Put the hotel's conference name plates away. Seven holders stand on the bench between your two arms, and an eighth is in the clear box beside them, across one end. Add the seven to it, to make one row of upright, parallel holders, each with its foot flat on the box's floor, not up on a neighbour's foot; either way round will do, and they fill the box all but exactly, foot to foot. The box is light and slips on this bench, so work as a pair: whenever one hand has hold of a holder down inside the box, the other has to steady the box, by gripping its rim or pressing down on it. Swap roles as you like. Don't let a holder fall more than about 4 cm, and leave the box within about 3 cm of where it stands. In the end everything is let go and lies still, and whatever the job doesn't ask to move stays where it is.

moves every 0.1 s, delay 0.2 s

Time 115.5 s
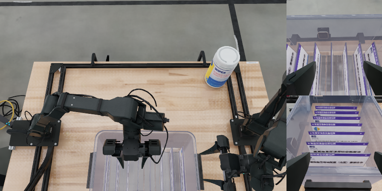C563 R550701283414551502501497600079 L492702282500572431400501500060

L500497500
L501497500
L500498500
hold
hold
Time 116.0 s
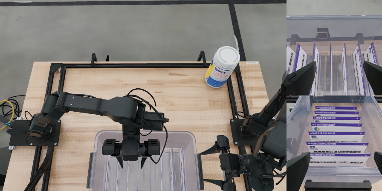C563 R550700283414551502501497600079 L491702282500572431400501500060

hold
hold
hold
hold
hold
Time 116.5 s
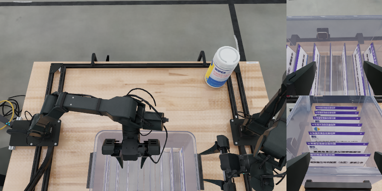C563 R550700283414551502501497600079 L491701282500572431400501500060

hold
hold
hold
hold
hold
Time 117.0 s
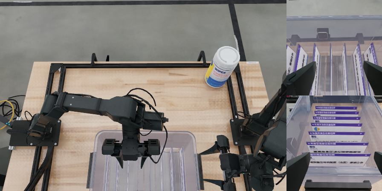C563 R550700283414551502501497600079 L491701282500572431400501500060

done
